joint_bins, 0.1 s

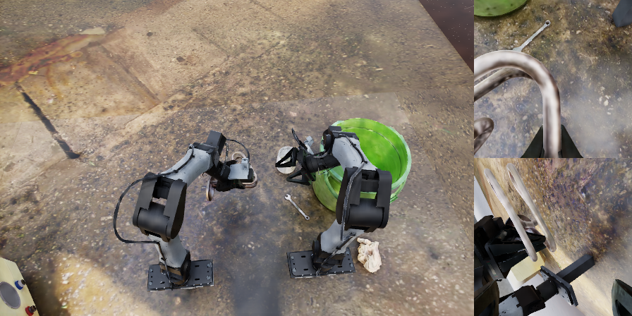R joints -11 93 61 -65 -56 6, 275 -141 323, 9 83 -55, -30 -51 -81, 78. L joints -23 99 64 -47 38 77, 261 6 269, -14 -62 -77, -98 21 0, 7. Camera -161 39 1161, 51 -2 -86, -8 -100 -2

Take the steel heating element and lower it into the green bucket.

129 133 131 126 124 120 204 128 128 128 128 128 128 0
